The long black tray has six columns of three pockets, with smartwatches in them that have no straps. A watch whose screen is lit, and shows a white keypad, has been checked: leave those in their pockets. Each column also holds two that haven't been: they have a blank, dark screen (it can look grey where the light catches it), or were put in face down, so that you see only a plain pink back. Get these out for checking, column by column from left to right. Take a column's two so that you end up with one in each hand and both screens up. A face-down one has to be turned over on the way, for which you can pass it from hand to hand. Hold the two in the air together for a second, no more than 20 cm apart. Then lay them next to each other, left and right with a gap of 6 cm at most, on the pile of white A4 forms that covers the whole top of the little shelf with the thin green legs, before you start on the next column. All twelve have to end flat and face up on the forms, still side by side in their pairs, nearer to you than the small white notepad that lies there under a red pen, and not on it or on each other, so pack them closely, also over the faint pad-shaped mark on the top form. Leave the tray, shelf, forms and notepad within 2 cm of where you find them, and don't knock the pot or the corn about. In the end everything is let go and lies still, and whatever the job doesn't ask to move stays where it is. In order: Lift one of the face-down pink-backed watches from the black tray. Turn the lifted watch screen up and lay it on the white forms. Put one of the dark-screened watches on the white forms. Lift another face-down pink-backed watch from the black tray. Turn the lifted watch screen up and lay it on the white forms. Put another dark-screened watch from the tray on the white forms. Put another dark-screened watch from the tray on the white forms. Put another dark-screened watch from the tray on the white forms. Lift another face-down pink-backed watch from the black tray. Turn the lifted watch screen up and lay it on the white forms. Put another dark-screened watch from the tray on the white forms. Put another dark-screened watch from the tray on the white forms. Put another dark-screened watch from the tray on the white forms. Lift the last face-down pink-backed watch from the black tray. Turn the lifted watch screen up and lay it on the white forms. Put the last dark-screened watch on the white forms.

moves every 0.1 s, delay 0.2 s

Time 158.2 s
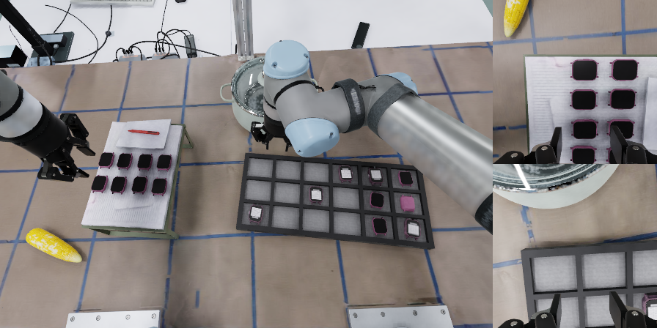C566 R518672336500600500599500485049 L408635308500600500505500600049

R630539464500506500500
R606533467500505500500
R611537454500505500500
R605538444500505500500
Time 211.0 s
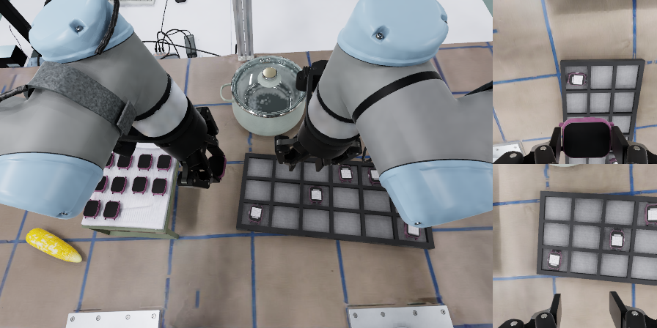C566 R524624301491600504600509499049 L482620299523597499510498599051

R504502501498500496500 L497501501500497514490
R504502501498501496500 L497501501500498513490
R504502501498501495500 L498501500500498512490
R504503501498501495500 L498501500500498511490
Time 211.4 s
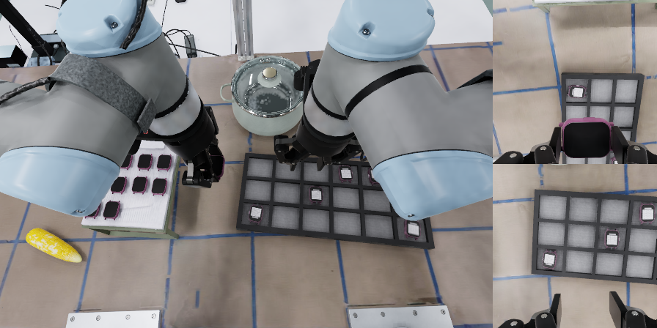C566 R525625302495600503600505499049 L481621299512599500508499600051

R503502500498500495500 L498501500500498510490
R502502500498500497500 L499501500500499507490
L500501500500499504490
hold
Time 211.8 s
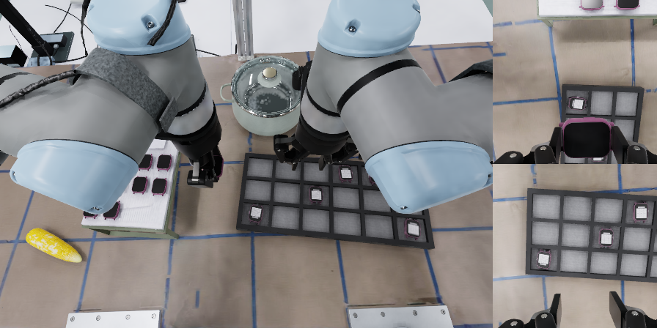C566 R525625302499600501600501498049 L480621299503600500506500600051

hold
hold
hold
hold
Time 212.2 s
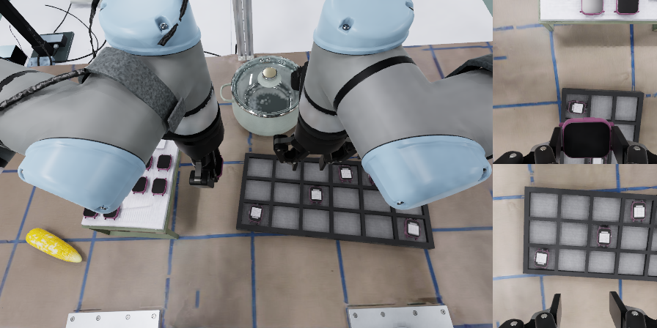C566 R526625302500600500600500498049 L480621299500600500505500600051

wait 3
R505506506
R520521522
R545546545
R576574565
R569566556
R596585561
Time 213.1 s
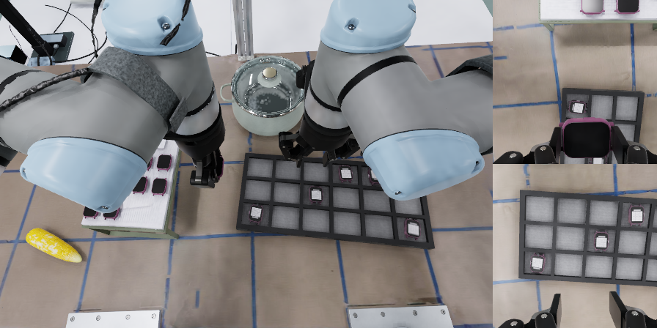C566 R530630307500600500600500498049 L480621299500600500505500600051

R575565543
R603584544
R581565530
R608584527
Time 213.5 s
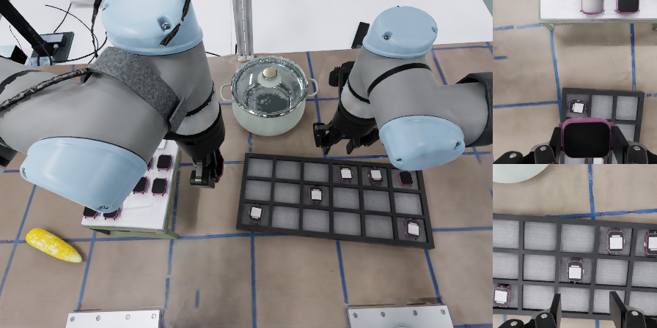C566 R549648321500600500600500498049 L481621299500600500505500600051

R584565517
R607581509
R582562503
R598573493
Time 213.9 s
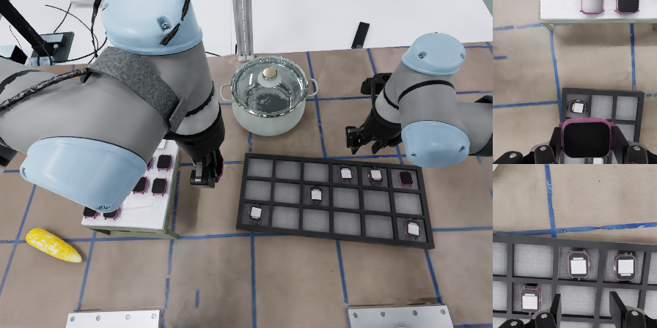C566 R572665329500600500600500498049 L480621299500600500505500600051

R603576483
R582561483
R577557478
R558543480
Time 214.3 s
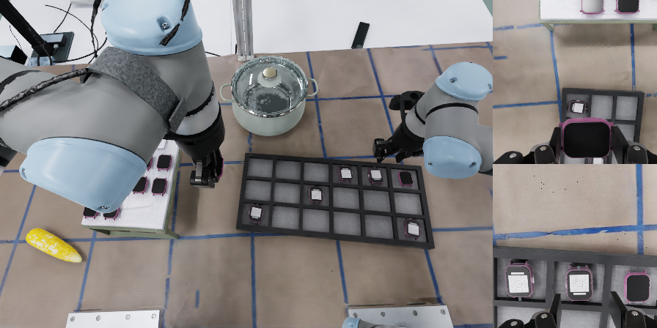C566 R595682329500600500600500498049 L480621299500600500505500600051

R540530485
R525519490
R513511494
R506506497
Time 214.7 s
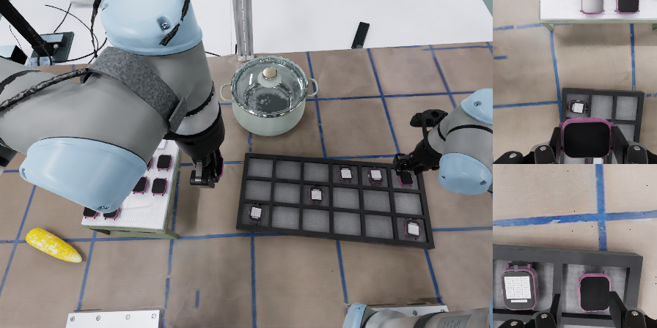C566 R610693324500600500600500498049 L480621299500600500505500600051

R502503498
hold
R498499500
R498498501
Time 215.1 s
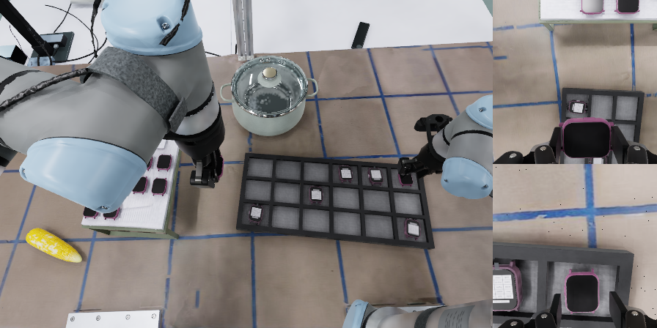C566 R613696323500600500600500498049 L480621299500600500505500600051

R498498501
R498498501
R498498501
R499498501
R500498501
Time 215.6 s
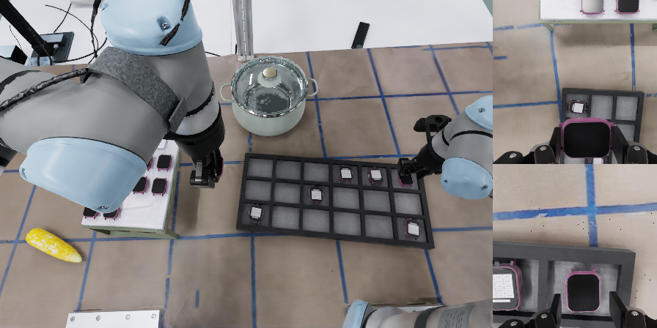C566 R613696323500600500600500498049 L480621299500600500505500600051

hold
hold
hold
hold
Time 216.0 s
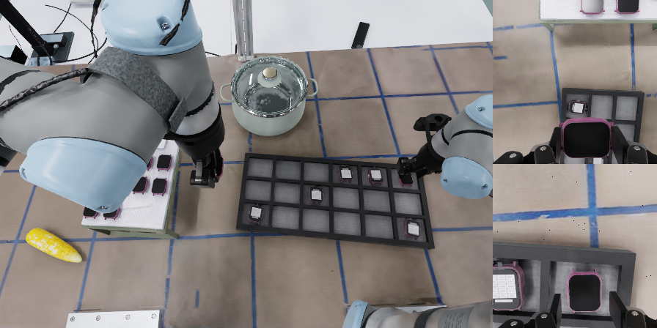C566 R612695323500600500600500498049 L480621299500600500505500600051

hold
R500505500
R500509499
R500514500
R500519499
R500519499
R499519499
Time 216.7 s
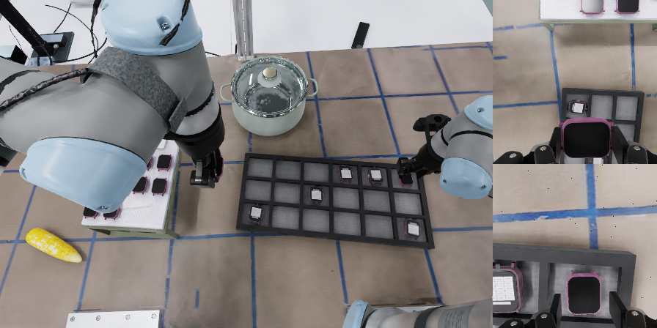C566 R613697323500600500600500498049 L480621299500600500505500600051

R499515499
R499511499
R499507499
R499505499
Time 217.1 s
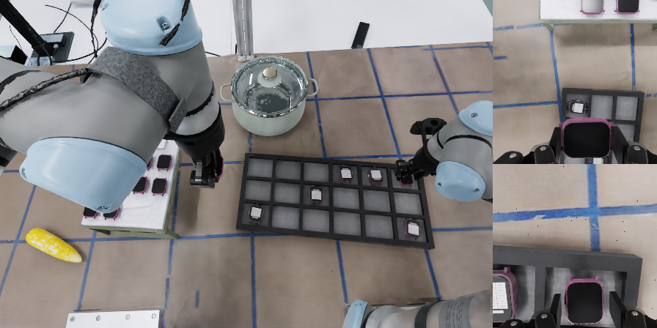C566 R613701323500600500600500498049 L480621299500600500505500600051

R499503499500500500470
R499502499500500500470
R500501499500500500470
hold
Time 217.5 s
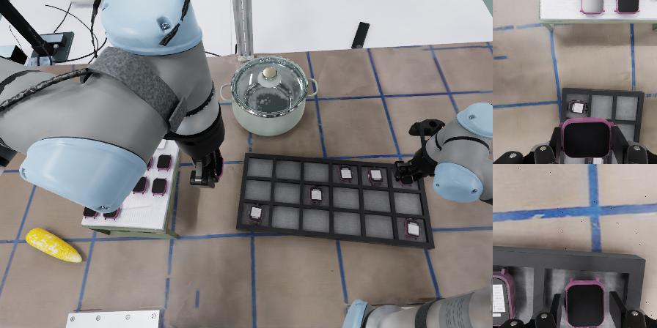C566 R613702323500600500600500498049 L480621299500600500505500600051

R500500500500500500481
R500499500500500500481
R500491500500500500481
R500484500
R496474499
R493465499
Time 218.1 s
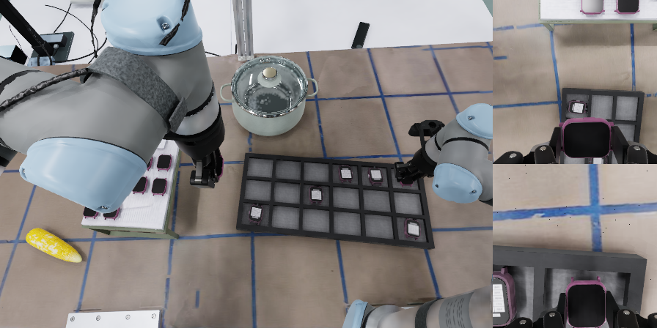C566 R612702323500600500600500498038 L480621299500600500505500600051

R477452495
R463442492
R448436488
R438433486
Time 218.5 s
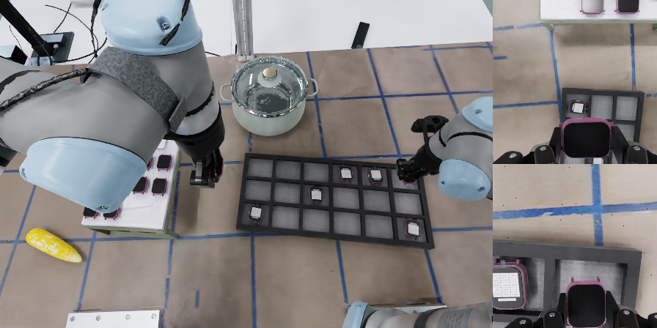C566 R610695322500600500600500498038 L480621299500600500505500600051

R450448488
R446449487
R442450486
R435447484
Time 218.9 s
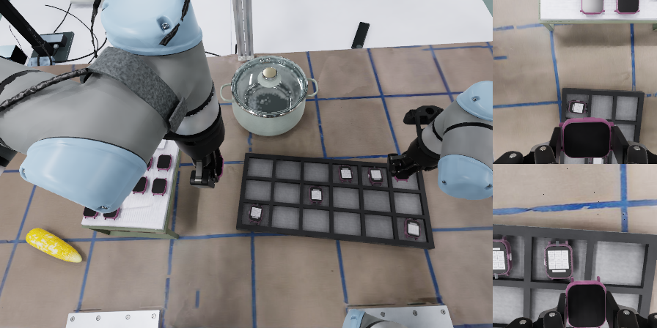C566 R597680319500600500600500498038 L480621299500600500505500600051

R428443482
R443455486
R441455485
R439454484
